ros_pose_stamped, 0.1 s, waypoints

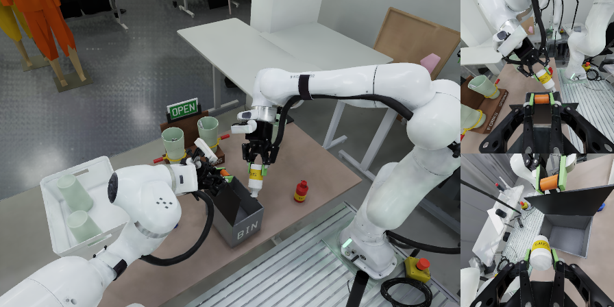R 294 -82 247, -54 46 -71, 84 34 -42, 46. L 295 48 311, 5 -88 -48, -100 -6 0, 31. Camera -182 337 982, 59 -38 -72, -54 -84 1
right_pose: {position: {x: 0.2943, y: -0.0815, z: 0.2469}, orientation: {x: -0.573, y: -0.725, z: -0.013, w: 0.383}}
right_gripper: {position: 0.0464}
left_pose: {position: {x: 0.2951, y: 0.0478, z: 0.3110}, orientation: {x: 0.626, y: -0.590, z: 0.369, w: 0.352}}
left_gripper: {position: 0.0312}

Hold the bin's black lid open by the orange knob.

right_pose: {position: {x: 0.3038, y: -0.0521, z: 0.2257}, orientation: {x: -0.578, y: -0.722, z: -0.021, w: 0.381}}
right_gripper: {position: 0.0064}
left_pose: {position: {x: 0.2953, y: 0.0483, z: 0.3107}, orientation: {x: 0.626, y: -0.590, z: 0.369, w: 0.351}}
left_gripper: {position: 0.0002}
